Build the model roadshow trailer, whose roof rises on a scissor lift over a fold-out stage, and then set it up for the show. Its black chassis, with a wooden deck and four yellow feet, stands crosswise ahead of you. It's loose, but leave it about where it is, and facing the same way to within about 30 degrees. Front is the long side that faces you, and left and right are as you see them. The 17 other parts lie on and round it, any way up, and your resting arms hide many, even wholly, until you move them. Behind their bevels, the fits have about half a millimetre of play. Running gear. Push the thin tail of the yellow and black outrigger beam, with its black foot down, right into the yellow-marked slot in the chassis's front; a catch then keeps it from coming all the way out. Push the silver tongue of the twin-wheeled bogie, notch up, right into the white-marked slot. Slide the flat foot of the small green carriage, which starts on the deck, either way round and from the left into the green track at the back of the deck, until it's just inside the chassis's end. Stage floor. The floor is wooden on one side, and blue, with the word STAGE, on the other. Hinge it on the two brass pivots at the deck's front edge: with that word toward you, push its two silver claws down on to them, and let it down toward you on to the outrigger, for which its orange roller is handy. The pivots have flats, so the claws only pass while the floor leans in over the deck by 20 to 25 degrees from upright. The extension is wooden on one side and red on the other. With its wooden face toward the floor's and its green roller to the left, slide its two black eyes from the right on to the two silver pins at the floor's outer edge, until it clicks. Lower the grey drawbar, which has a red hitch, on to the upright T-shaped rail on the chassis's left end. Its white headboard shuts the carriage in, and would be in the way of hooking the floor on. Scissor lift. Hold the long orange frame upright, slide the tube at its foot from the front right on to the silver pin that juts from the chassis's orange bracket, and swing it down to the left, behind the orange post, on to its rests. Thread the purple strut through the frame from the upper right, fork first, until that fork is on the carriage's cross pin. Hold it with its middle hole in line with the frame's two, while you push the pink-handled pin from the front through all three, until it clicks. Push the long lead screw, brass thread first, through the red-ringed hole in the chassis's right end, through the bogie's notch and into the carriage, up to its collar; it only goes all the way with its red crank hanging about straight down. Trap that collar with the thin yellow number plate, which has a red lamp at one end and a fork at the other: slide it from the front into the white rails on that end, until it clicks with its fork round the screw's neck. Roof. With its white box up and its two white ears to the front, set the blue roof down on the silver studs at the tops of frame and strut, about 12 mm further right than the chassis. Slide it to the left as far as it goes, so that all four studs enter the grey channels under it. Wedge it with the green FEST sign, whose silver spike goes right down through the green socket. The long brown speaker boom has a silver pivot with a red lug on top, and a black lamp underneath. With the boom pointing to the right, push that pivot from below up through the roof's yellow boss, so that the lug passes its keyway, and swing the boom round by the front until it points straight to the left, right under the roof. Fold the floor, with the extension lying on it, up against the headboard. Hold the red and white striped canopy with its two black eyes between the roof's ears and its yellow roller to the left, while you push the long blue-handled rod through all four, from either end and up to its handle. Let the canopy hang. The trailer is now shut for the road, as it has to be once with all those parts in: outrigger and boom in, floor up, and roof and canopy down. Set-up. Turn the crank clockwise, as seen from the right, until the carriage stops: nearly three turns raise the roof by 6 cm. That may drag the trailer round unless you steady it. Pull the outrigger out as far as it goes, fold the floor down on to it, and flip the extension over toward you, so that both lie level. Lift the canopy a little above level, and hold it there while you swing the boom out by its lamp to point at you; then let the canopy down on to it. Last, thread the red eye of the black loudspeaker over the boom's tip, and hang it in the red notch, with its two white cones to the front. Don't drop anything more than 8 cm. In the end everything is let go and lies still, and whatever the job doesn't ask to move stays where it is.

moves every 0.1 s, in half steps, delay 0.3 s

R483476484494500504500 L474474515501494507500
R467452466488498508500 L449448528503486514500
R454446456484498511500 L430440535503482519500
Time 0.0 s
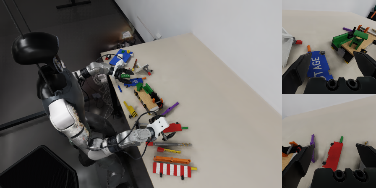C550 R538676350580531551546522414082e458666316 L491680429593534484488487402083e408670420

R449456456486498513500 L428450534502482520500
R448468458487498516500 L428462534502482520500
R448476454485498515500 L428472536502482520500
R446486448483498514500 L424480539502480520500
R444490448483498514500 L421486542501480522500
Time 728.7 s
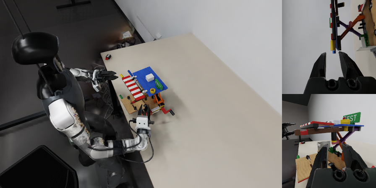C550 R508664370512471595599497486025e459667318 L472655412596477486525596512042e383659423

L509496580477474497500
L507496570482476497500
L503498573478476495500
L500498581476474496500
L499498567480478496500
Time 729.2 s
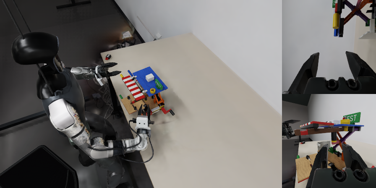C550 R508664370512471595599497486025e459667318 L474653425596474505526596503052e384660423

L494500569478478495500
L491504577474476495500
L492502564478480495500
L490504568478478495500
L487506575475476493500
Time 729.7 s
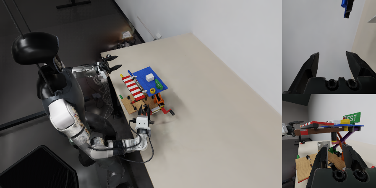C550 R508664370512471595599497486025e459667318 L473653440592472526531594490052e386662422

L489506561478480495500
L484510563476480494500
L479512569473478493500
L471516581468474488500
L468518584466472488500
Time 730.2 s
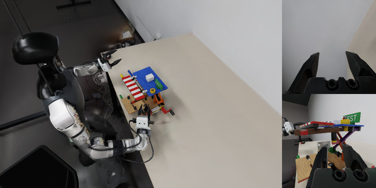C550 R508664370512471595599497486025e459667318 L472653451587473542537591480052e387664421

L466522579464472487500
L464524578464474487500e509504500
L463530571464476487500e507504499
L462532568465476485500
L460534563464476482500
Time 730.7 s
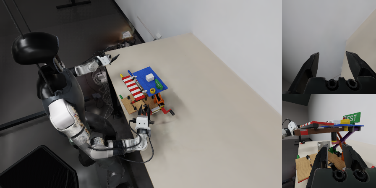C550 R508664370512471595599497486025e459667318 L465657467574479563551579466052e389666419

L459536561463476484500
L457540553463478484500
L460542548464480482500
L459546543462480481500
L461546540463480480500
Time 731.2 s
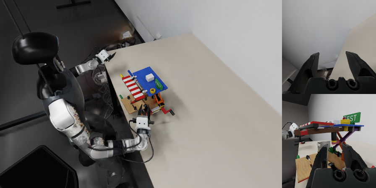C550 R508664370512471595599497486025e459667318 L458664479560490579566562457052e392668418

L463550534463480480500
L465550531465482480500
L467554525463484480500
L469554521465484480500
L480538511476490485500
